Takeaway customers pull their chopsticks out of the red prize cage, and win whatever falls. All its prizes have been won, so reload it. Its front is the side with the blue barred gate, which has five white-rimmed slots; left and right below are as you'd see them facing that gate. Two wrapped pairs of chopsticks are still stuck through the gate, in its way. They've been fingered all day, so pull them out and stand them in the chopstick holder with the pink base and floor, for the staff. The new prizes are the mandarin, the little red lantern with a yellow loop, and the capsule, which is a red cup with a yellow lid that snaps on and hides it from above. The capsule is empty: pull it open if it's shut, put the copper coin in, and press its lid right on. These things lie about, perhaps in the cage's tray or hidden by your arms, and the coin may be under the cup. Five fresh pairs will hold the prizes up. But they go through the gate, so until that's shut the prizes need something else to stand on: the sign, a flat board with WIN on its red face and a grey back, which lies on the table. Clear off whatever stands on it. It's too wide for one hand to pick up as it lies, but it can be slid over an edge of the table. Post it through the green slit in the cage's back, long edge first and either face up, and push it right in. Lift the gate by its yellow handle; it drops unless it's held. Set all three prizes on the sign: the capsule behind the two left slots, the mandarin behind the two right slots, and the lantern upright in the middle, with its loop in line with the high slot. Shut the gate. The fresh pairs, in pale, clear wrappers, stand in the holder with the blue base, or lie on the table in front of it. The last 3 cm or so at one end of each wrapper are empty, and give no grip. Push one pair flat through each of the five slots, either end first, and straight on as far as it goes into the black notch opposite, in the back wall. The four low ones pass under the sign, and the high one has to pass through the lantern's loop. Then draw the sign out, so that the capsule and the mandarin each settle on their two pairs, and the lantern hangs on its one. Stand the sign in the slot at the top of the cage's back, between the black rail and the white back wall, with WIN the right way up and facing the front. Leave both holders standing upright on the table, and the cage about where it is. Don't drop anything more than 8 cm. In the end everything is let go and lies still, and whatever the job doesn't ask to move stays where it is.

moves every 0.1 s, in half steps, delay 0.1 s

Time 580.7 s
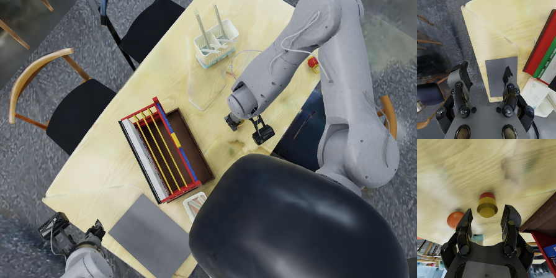C581 R530780315500600498419499442067e566649338 L418745223468591526573506568072e456688130

R485422505489494515500 L507564508481492487500
R483428504488494513500 L501564507481492487500
R481432506486492515492 L502566506481492487500e476514552
R480432504484490519492e570466487 L501570504478490487500e475510556
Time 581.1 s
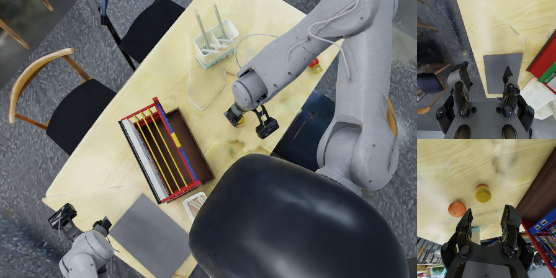C581 R527766315491599488423486438065e577639336 L419758224476596511570509571072e453695140

R481438506486492517494e566474488 L500564503480492489500
R480438504484492519494 L501564507481492487500
R480434504484490519494 L501568504478492487500
R482440507486492517500 L504564505481492487500e482502561
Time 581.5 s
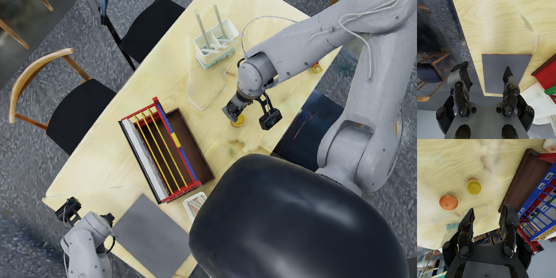C581 R524753315481595475431469435055e589634333 L419772224485599495566514574072e449697151

R478438508486492517494 L501564504484494490500e482496555
R478432506482490519495 L493566501483494493500
R481440509486492517500 L500556503486496493500
R482442510486492517494 L503550503493498495500
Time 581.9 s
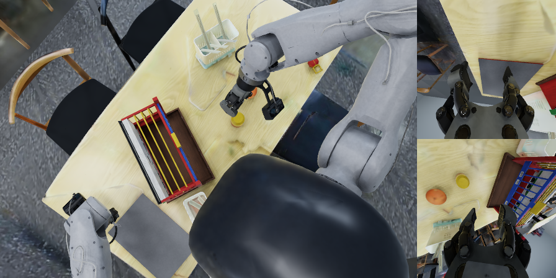C581 R520741315472589463440454435050e597632331 L420785225492598484564517575072e448699162

R480436504483490517495 L498550501e498504523
R480442507488492516500 L502546499e499500517
R484450506489494515494 L499524496
R489458502489494512494 L498504501
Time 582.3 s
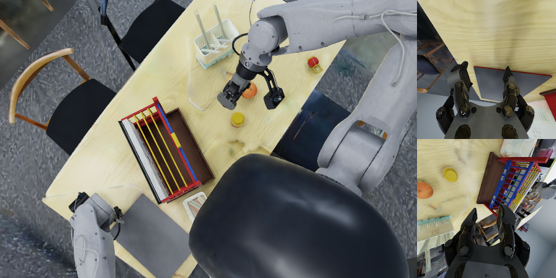C581 R517730315466581452450441436044e601632329 L420792225493598483564518575072e448701166

R490464504491494511500
R490470504491496508500
R491476502492498507500 Le488482505
R493482501495498507500 Le485480505
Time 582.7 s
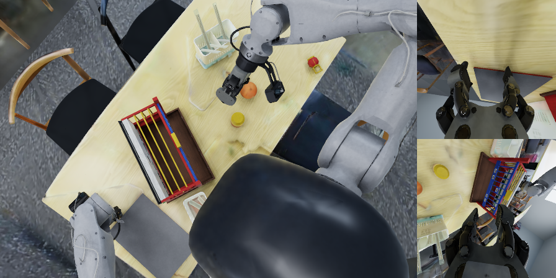C581 R516724316463576446455435439040e603634329 L420793225494598484564517575072e448700166

R494484500497498505500 L495498497
R497490500 L496504498
R499496498 L499510498
L500508500
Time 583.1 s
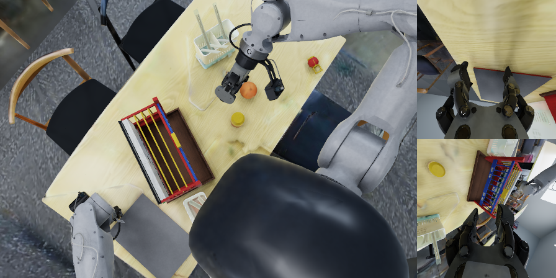C581 R515722316462574445457433439040e604634329 L419793225492598483564518575072e446698167

L503510500
L502512499e494492508
L503510497e492490507
L502506496
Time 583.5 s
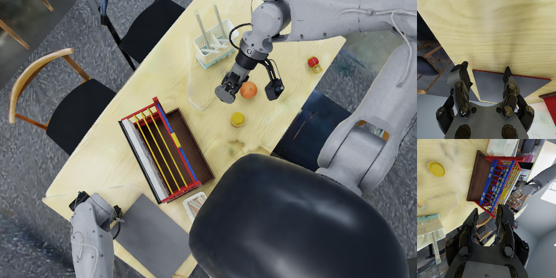C581 R515722316462574445457433439040e604634329 L419794226493598484564517575072e446698168

L503506495
L503506495
L503508495
L503508495
L503506495
L503506495
L503508495
L503508495
L503506495
L503506495
L503508495
L503508495
L508506491
L512504487
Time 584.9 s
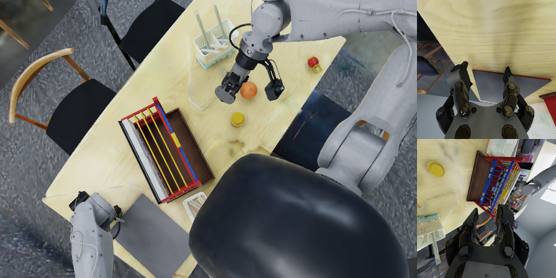C581 R515722316462574445458433439040e604634329 L419794226492598484564517575072e446697167

L536504471
L555504460
L564506452
L566508451
